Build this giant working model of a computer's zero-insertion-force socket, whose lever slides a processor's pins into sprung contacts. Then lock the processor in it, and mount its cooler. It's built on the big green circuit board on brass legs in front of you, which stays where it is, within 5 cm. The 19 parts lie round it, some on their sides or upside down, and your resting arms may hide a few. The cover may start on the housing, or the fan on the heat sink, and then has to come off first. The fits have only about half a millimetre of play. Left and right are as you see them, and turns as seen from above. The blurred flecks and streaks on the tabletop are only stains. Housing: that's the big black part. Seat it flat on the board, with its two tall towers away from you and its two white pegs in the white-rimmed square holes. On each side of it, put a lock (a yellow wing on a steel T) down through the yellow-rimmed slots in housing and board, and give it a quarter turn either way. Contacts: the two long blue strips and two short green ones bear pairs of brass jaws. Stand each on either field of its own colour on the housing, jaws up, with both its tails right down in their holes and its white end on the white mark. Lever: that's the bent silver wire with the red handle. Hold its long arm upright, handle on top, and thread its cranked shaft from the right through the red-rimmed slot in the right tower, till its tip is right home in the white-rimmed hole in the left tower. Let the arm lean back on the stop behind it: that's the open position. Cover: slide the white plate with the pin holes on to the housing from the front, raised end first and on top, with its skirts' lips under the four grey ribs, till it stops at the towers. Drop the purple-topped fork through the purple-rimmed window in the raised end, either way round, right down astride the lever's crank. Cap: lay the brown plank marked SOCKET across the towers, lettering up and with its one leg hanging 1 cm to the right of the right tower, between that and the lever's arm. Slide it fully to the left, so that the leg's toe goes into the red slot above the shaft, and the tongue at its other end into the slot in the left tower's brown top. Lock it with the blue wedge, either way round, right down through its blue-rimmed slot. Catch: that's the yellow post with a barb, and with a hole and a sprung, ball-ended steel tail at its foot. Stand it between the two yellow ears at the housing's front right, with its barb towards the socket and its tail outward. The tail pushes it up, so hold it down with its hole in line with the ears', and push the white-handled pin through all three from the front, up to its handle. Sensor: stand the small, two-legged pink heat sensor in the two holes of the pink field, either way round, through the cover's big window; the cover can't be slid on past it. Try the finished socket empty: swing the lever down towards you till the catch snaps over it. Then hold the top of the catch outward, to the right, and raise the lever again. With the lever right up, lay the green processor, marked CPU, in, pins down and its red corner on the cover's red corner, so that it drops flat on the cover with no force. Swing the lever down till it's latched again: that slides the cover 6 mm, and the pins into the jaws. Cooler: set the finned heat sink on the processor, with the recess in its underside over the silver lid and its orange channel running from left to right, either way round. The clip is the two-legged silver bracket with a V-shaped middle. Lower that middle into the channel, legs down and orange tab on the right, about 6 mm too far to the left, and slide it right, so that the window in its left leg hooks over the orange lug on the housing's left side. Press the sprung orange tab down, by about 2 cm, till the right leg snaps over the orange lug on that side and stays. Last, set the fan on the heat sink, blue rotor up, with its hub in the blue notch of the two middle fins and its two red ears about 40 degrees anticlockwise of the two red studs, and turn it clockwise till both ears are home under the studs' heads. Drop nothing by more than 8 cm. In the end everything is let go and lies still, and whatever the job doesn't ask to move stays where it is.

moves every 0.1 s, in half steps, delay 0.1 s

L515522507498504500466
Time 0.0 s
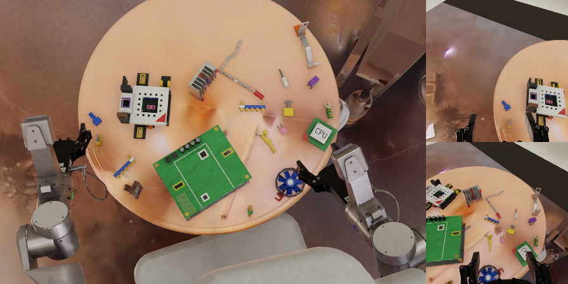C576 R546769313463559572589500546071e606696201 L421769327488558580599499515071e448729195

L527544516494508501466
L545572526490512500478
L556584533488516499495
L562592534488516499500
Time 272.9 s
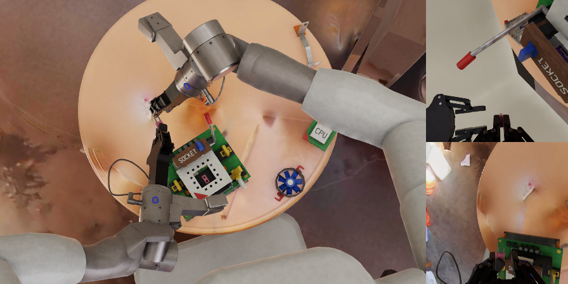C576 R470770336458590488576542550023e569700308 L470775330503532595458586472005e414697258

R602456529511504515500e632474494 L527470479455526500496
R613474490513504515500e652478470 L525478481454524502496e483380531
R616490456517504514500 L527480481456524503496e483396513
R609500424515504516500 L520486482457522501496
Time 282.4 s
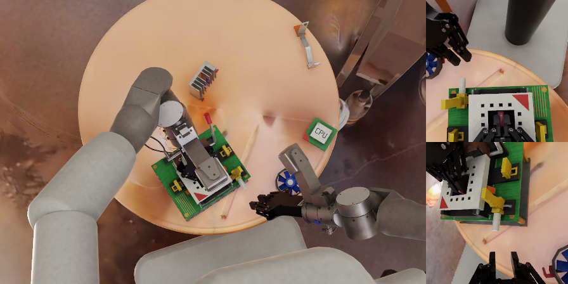C576 R519812294431571515565550557023e618706271 L492802306528586458417501445005e447695276

L500498500
L500496500
hold
L498498498
L498500498
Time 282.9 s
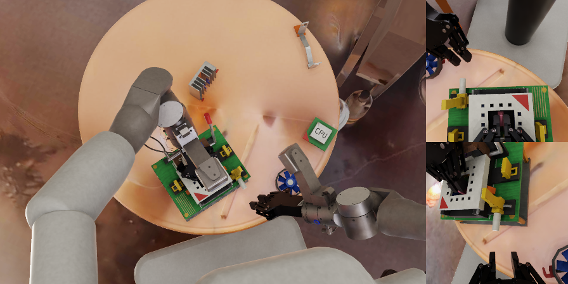C576 R519812294431571515565550557023e618706271 L492802306528587459417501445005e446694276

L498502500
L498504500
L498506500
L498506498
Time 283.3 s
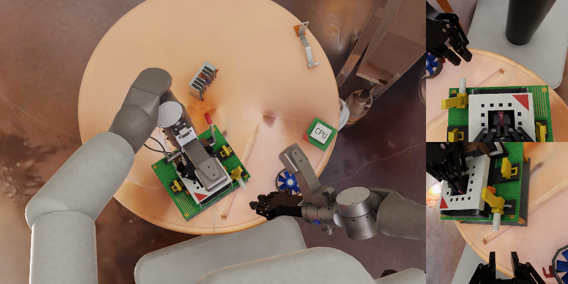C576 R519812294431571515565550557023e618706271 L492802306529586459417501445005e446695276

L498506498
L498506498
L500500500
hold
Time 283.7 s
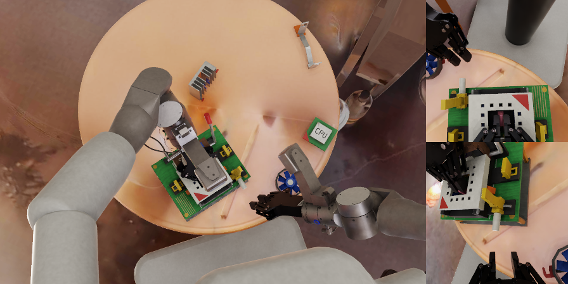C576 R519812294431571515565550557023e618706271 L492802306529586458417501445005e447695276

hold
hold
hold
L500498500
L500496500
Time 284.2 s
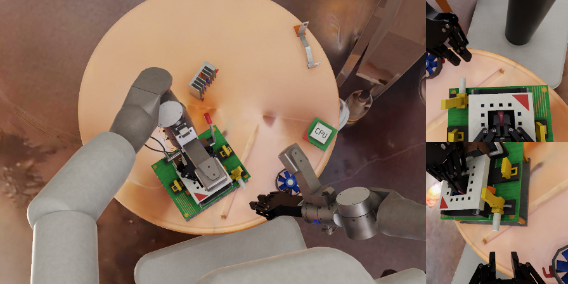C576 R519812294431571515565550557023e618706271 L492802306528586459417501445005e446695276

hold
L498498500
L498500500
L498502500
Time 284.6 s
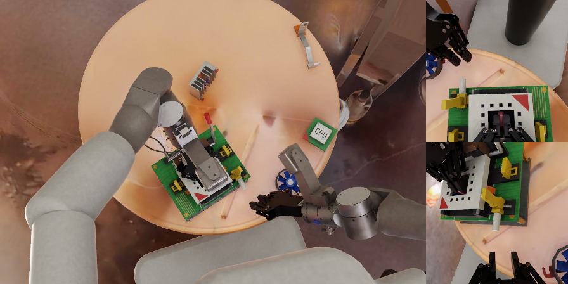C576 R519812294431571515565550557023e618706271 L492802306528586459417501445005e446694276

L498504500
L498506500
L498506500
L498506498
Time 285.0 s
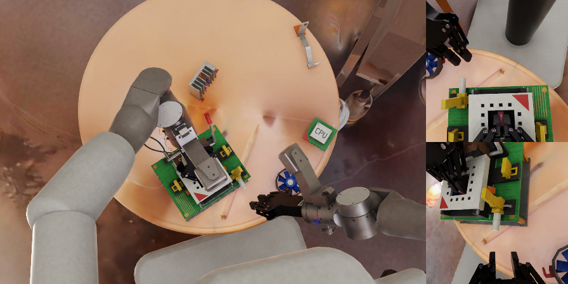C576 R519812294431571515565550557023e618706271 L492802306529586459417501445005e446695276

L498506498
L498506500
L498506498
L500500500
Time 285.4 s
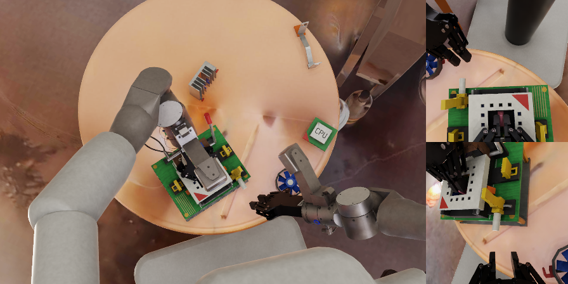C576 R519812294431571515565550557023e618706271 L492802306529586458416501445005e447695276

hold
hold
hold
hold
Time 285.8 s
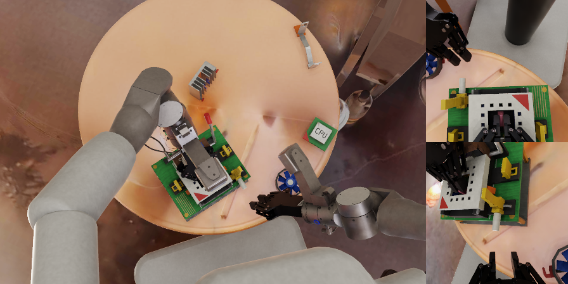C576 R519812294431571515565550557023e618706271 L492802306528586458417501445005e447695276

L500498500
L500496500
L498496500
L498498498
L498500498
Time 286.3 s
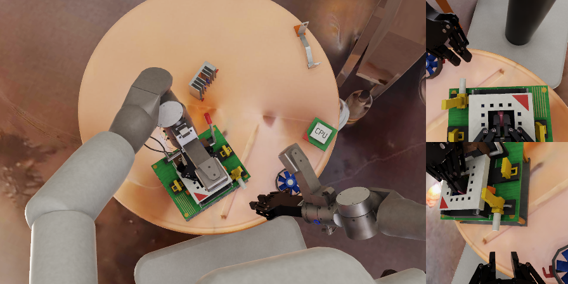C576 R519812294431571515565550557023e618706271 L492802306528587459417501445005e446694276

L498504500
L498506500
L498506498
L498506498
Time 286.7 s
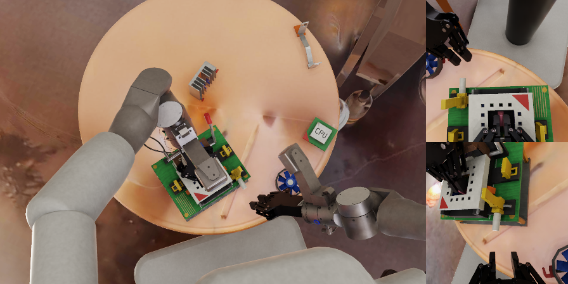C576 R519812294431571515565550557023e618706271 L492802306529586459417501445005e446695276

L498506498
L498506498
L500500500
hold
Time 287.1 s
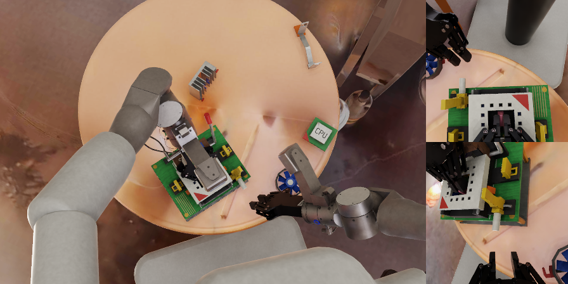C576 R519812294431571515565550557023e618706271 L492802306529586458417501445005e447695276

hold
hold
hold
L500498500
L500496500
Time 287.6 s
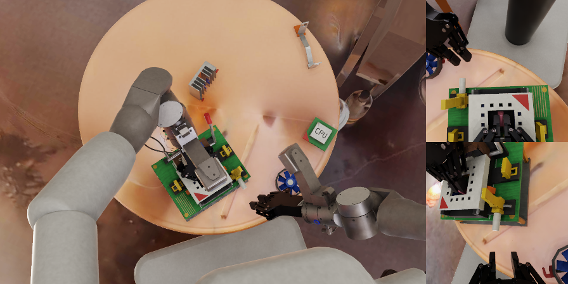C576 R519812294431571515565550557023e618706271 L492802306528586458417501445005e446695276

hold
L498498498
L498500498
L498502500
